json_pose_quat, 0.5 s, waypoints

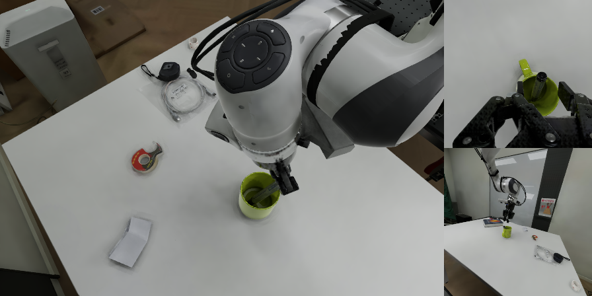R 586 -20 169, -24 9 -97, 40 92 -1, 52. Camera 811 75 691, -30 -34 -89, -75 66 0
{"arm": {"position": [0.586, -0.020, 0.169], "rotation": [0.126, -0.201, -0.971, -0.021], "gripper": 0.052}}

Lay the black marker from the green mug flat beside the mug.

{"arm": {"position": [0.583, -0.006, 0.110], "rotation": [0.123, -0.205, -0.971, -0.024]}}
